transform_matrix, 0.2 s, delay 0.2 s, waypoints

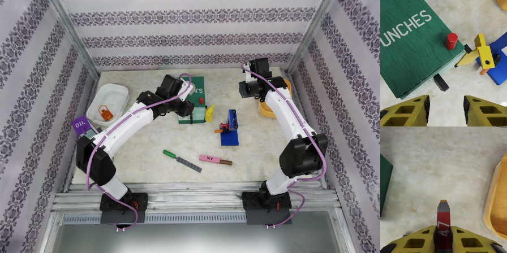R 429 -232 231, 61 6 -79, 15 -99 4, 12. L 349 27 229, 47 -45 -76, -60 -79 9, 32. Camera -162 3 957, 49 1 -87, -1 -100 -2
right matrix: 0.779 0.147 0.610 0.429 0.139 -0.988 0.061 -0.232 0.612 0.037 -0.790 0.231; gripper: 0.012
left matrix: 0.643 -0.604 0.470 0.349 -0.415 -0.791 -0.449 0.027 0.643 0.093 -0.760 0.229; gripper: 0.032

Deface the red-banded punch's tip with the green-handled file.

right matrix: 0.809 -0.063 0.584 0.507 -0.054 -0.998 -0.033 -0.329 0.585 -0.004 -0.811 0.180; gripper: 0.010
left matrix: 0.504 -0.707 0.496 0.378 -0.501 -0.707 -0.499 -0.007 0.703 0.003 -0.711 0.216
